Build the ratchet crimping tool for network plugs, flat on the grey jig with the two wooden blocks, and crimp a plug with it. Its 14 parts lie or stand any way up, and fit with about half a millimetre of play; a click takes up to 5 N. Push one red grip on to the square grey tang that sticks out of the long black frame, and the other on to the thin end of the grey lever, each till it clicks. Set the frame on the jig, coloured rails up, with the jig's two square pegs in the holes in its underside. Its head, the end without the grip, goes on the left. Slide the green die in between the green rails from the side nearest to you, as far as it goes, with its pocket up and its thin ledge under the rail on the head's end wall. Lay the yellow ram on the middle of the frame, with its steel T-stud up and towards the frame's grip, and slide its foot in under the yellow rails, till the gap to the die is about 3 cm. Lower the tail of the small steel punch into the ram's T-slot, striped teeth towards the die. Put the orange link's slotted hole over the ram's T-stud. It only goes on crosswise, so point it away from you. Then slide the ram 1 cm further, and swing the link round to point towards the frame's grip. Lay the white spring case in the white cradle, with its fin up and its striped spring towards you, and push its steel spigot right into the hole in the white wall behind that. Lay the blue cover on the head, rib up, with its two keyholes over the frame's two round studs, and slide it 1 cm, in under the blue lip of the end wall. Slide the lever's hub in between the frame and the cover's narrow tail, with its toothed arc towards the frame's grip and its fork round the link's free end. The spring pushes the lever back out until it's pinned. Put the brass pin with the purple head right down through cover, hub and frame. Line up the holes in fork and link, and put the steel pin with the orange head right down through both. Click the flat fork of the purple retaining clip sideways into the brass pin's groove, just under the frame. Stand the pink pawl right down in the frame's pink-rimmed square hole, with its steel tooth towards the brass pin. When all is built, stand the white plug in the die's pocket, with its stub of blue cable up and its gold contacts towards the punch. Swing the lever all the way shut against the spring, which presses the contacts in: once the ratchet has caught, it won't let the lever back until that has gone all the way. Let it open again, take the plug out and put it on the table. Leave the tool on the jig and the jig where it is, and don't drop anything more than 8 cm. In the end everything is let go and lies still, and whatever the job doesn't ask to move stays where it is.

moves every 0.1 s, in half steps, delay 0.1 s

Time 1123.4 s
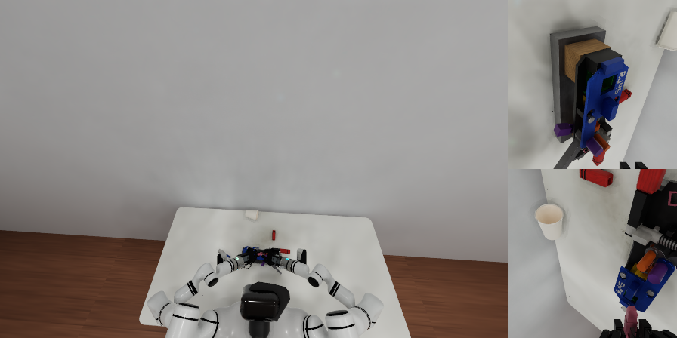C549 R509794349430555547498563423021e607739276 L505795350572555542502437578011e408746277

R507496495
R515490490
R526482484
R534478483
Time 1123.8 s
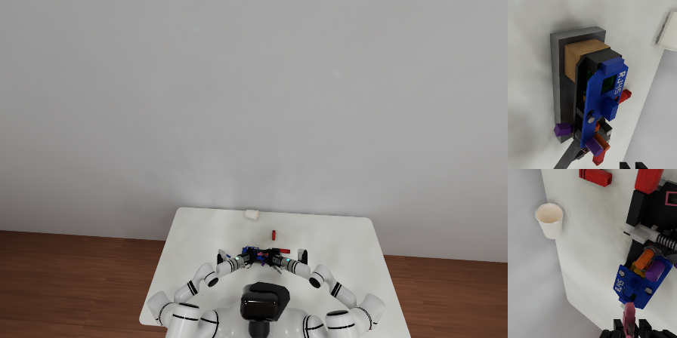C549 R511791348430554546498563423021e610737274 L505795350572555542502437578011e408746277

R537478480
R539478478e529474467
R526486486e516486475
R513500492
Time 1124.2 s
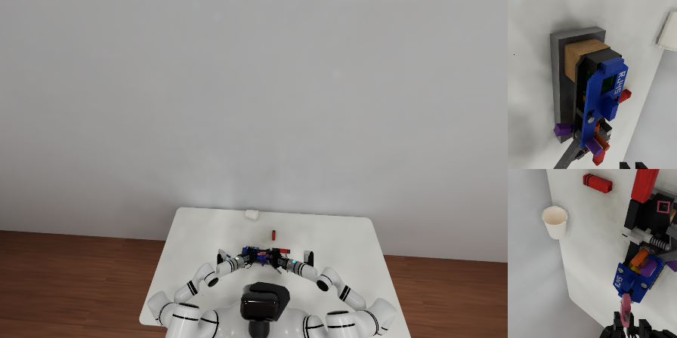C549 R517787344430554547497563423021e614734270 L505795350572555542502437578011e408747277

R504502497
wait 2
R509514493499514504500 L511498506511506502490
R516526487495528509500 L521498515523512506490
R517534477492534513500 L527496518530514507490
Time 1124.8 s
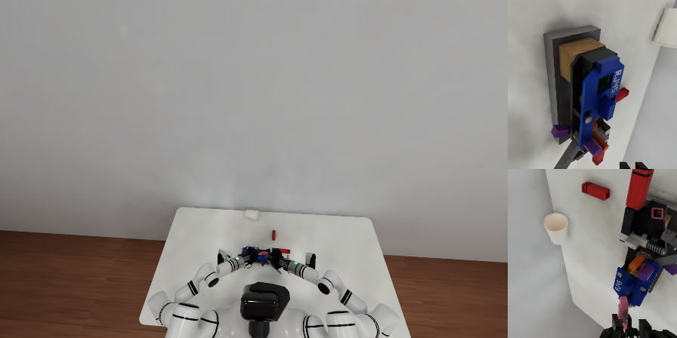C549 R519789343434553552489562423021e611737261 L507794352573553543507431572011e409747278

R517532479494536515500 L531494517533516507490
R519532479497538517500e425534384 L535492515533520507490
R519532481497538519500 L532492513532520507490
R521534480495536519500 L532492511532522507490
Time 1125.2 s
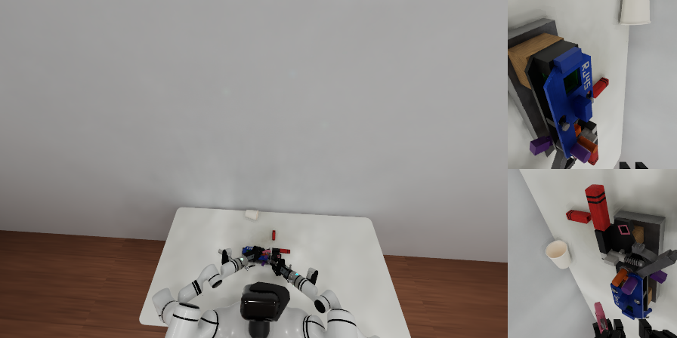C549 R523796339443548567464558427021e599744241 L513793354576546545519417552011e411747282

R522534482497536519500 L532494507532522507490
R520528485499532516500 L530494507532524507490
R518526485498526514500 L531494505530524507490
R515520490500520512500 L529494505530526509490
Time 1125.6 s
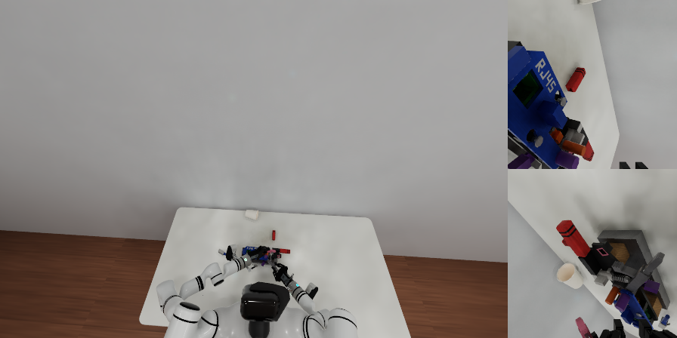C549 R527801336453543577443552436021e590744229 L520792355581541541531409529011e412744289

R513518492500518510500 L531494501530526507490
R508508497501510506500 L527494502530526507490
R502502498 L528496498528528510490
L528498498528528510490
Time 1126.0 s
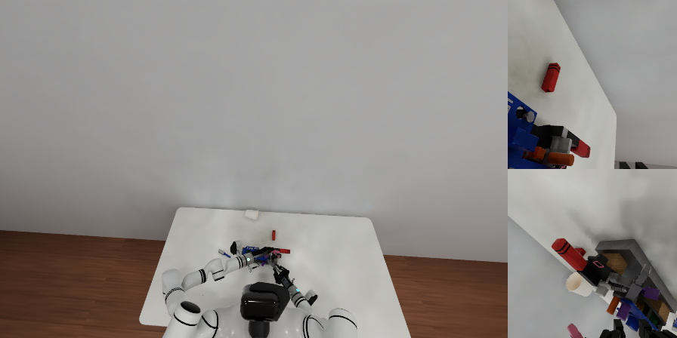C549 R528803335457541581436549441021e588744227 L527792354587538532540408501011e415739300

L526498498528528510490
L526500496526530510490
L526500496526530512490
L524502496524530512490
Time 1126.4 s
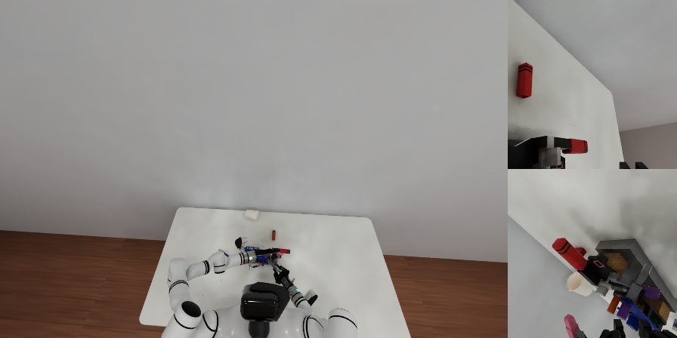C549 R528803335457540581436549441021e588744227 L531793353589540522544413479011e419734308

L521502495524530512490
L520504497525528514490e529478530
L519506493525528514490e530480526
L517508493525530516490
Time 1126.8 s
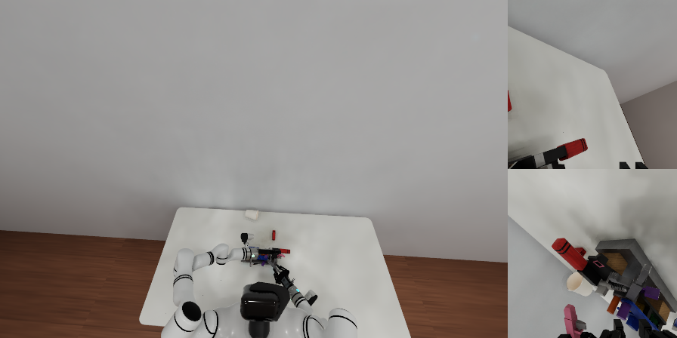C549 R528803334457540581436549441021e588744227 L535794351588546511545423456011e426728316

L515508496523530517490
L514506498523530517490
L514508496521528517490
L512508500521528519490e537478518
